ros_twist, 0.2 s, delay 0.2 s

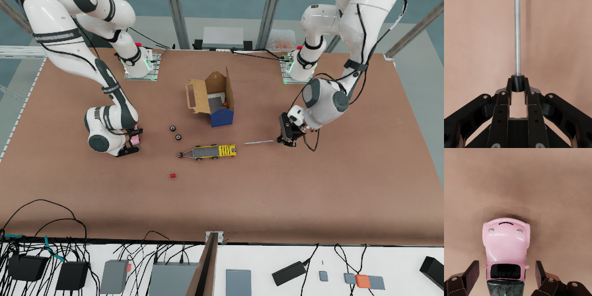R 456 -480 31, -48 -14 -87, 29 -96 0, 74. L 511 331 104, 2 -26 -96, -99 -12 1, 20. Camera 839 28 932, -32 0 -95, -2 100 1

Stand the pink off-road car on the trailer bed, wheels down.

right_twist: {linear: {x: 0.000, y: 0.000, z: 0.000}, angular: {x: 0.00, y: 0.00, z: 0.00}}
right_gripper: {position: 0.073}
left_twist: {linear: {x: 0.000, y: 0.000, z: 0.000}, angular: {x: 0.00, y: 0.00, z: 0.00}}
left_gripper: {position: 0.000}
